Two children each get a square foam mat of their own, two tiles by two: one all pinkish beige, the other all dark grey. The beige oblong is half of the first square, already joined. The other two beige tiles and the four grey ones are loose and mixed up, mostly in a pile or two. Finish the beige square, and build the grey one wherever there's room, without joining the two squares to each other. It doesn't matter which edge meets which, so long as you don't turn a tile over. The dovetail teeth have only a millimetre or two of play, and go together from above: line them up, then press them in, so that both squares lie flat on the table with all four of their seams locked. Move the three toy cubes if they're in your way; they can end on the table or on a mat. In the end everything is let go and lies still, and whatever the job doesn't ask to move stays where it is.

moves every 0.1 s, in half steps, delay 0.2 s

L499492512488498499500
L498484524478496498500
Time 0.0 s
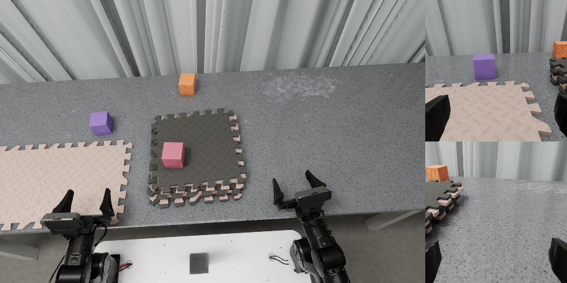C558 R555678331478512597597498523100 L406672320496502600600502504100

L496470536466494497500
L498448544466494499500
L498446538474494499500
L499454530482494500500
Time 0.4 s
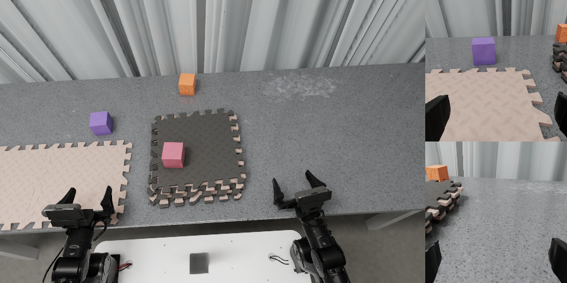C558 R555678331478512597597498523100 L406673323495522598600500505100

L500460524486494499500
L500462522488494499500
L499456528486494501500
L501450534482492500500
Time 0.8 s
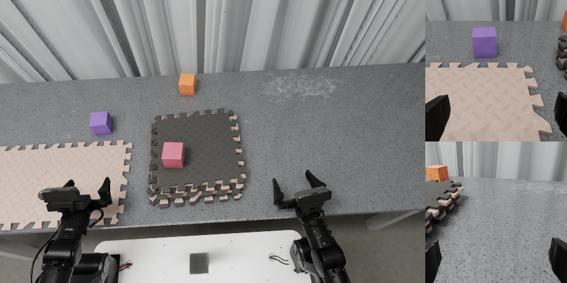C558 R555678331478512597597498523100 L405670327494534594600498507100

L508442545474492501500
L513438554468494501500
L524440557468496501500
L537444556470500501500
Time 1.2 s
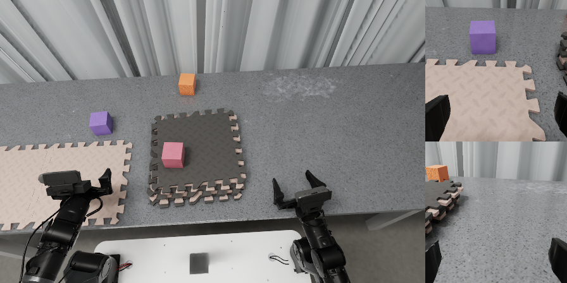C558 R555678331478512597597498523100 L407665333493549587600498509100

L550454547476504502500
L554458542482504500500
L561466534486504501500
L563468528488504501500
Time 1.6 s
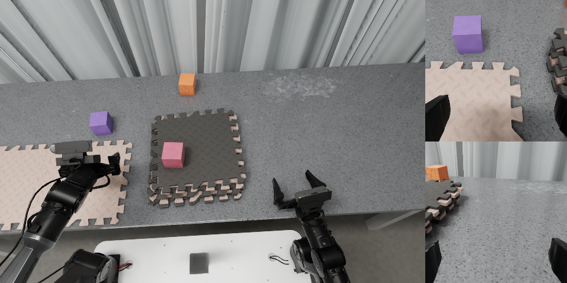C558 R555678331478512597597498523100 L415661341495563578600499507100

L564472522490504503500
L562472520489504505500
L561472516491504505500
L561472512491502505500
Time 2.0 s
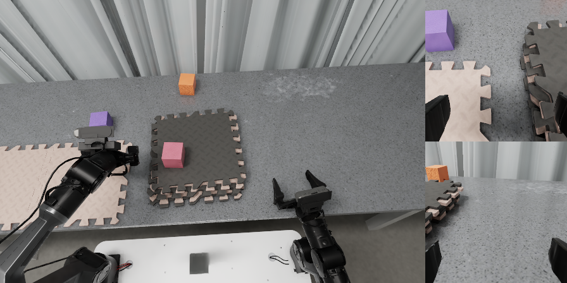C558 R555678331478512597597498523100 L428661346500571571600497502100

L561474508494502503500
L560474504494502503500
L558474500493502505500
L559476496493502505500
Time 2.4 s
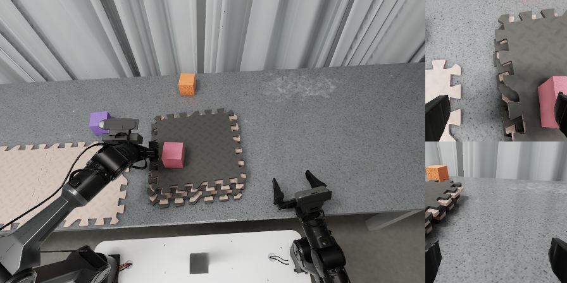C558 R555678331478512597597498523100 L442662349503577564600498497100

L553478491494500503500
L541478490496498502500
L529476489498498502500
L509470491
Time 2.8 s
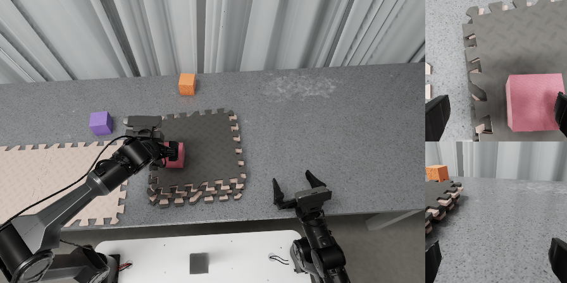C558 R555678331478512597597498523100 L457665349505581558600499493100

L503468490502496502500
L499466490
L499466490502496502500
L497464490
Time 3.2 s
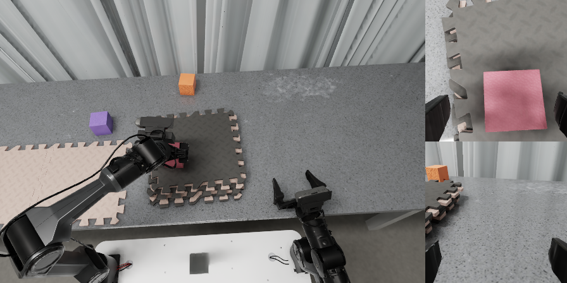C558 R555678331478512597597498523100 L462667349505583556600499491100

L493464491
L493464491504496502500
L493462491
L491460493504496502500
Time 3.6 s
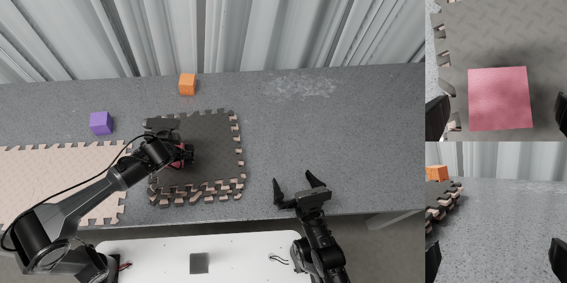C558 R555678331478512597597498523100 L465668348506584554600499491100

L485460492504494500500
L479458494506494501500
L477456494506494501500
L475456493506494503500
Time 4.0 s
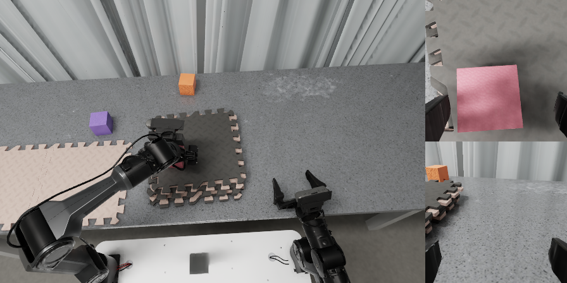C558 R555678331478512597597498523100 L467669348506585553599499490100

L475456493506494503500
L475456493508494501500
L477462494506496501500
L482470498506498501500
L488482501
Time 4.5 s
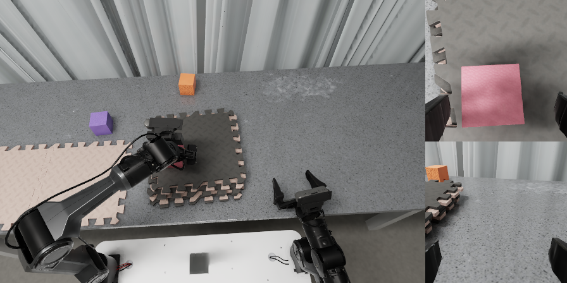C558 R555678331478512597597498523100 L466666347505584553600499492100

L494492501
hold
hold
hold
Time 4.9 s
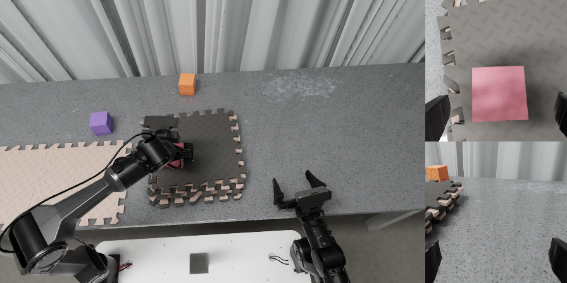C558 R555678331478512597597498523100 L464664347504584555600500493100

hold
L500514502500498500500
L500528504
L499550508500494500500
L499568510500494500500
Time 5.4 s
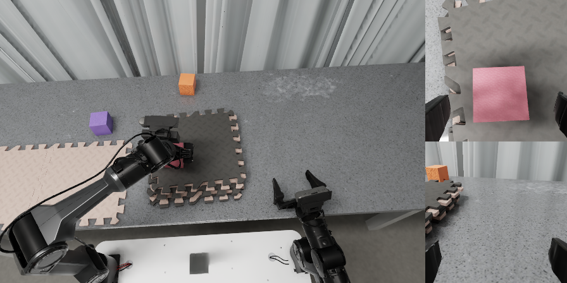C558 R555678331478512597597498523100 L464664347504583555600500493100

L502572516
L504568520
L504550517
L501536512
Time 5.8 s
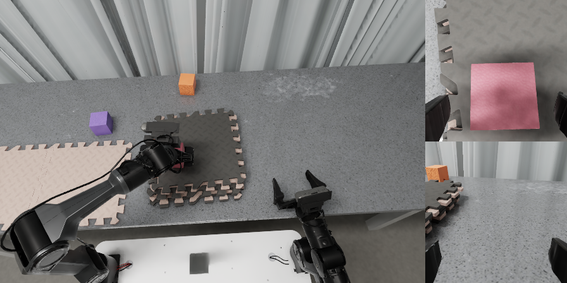C558 R555678331478512597597498523100 L464673348503583556600500494100

L499530510
L499524506498496500460
L498522504498496500460
L498518502498498500464
